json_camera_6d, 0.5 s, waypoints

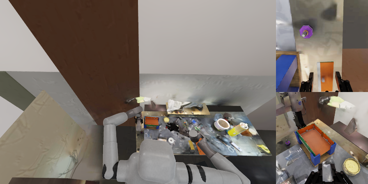R 295 329 1083, -63 -11 77, 67 -57 47, 19. L 13 358 1254, 1 65 76, -100 -1 2, 50. Camera 1197, -1 -65 -76
{"right": {"position": [0.295, 0.329, 1.083], "rotation": [-0.386, -0.813, -0.436, 0.672, -0.572, 0.470], "gripper": 0.019}, "left": {"position": [0.013, 0.358, 1.254], "rotation": [-0.018, 0.762, -0.647, -1.000, -0.005, 0.021], "gripper": 0.050}}

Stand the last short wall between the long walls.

{"right": {"position": [0.295, 0.329, 1.083], "rotation": [-0.387, -0.813, -0.436, 0.673, -0.572, 0.470], "gripper": 0.020}, "left": {"position": [0.011, 0.362, 1.257], "rotation": [-0.016, 0.760, -0.650, -1.000, -0.007, 0.017], "gripper": 0.000}}
